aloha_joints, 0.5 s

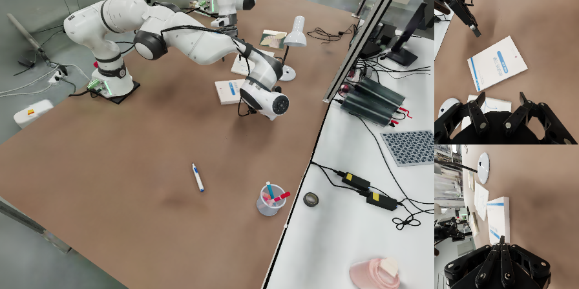R joints -5 66 15 -56 26 89 -40, 628 -310 68, -49 59 -64, 41 -50 -76, 0. L joints -56 41 -2 -96 24 157 -1, 440 -114 101, 32 -25 -91, -93 -27 -25, 88. Camera 861 -1163 862, -24 54 -80, 88 47 6
[-0.979, 0.720, -0.030, -1.681, 0.427, 2.739, -0.009, 0.99, -0.085, 1.157, 0.270, -0.982, 0.449, 1.554, -0.705, 0.00]

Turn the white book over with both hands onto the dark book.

[-0.949, 0.831, -0.035, -1.606, 0.275, 2.815, -0.211, 1.00, -0.086, 1.147, 0.269, -0.994, 0.451, 1.557, -0.705, 0.00]
